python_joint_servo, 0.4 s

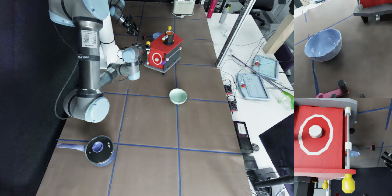R joints 26 -89 115 -6 98 194, 328 -146 294, 26 88 -39, -96 28 0, 39. L joints 17 -79 -126 -95 -30 -82, 211 313 89, 74 -4 -68, -35 -88 -33, 38. Camera 404 -1125 1024, -3 57 -82, 100 7 1
right.servo_j([0.450, -1.553, 2.008, -0.113, 1.719, 3.394])
right.gripper.move(0.039)
left.servo_j([0.298, -1.386, -2.194, -1.663, -0.529, -1.433])
left.gripper.move(0.038)

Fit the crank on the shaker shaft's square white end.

left.servo_j([0.129, -1.453, -2.288, -1.674, -0.886, -0.877])
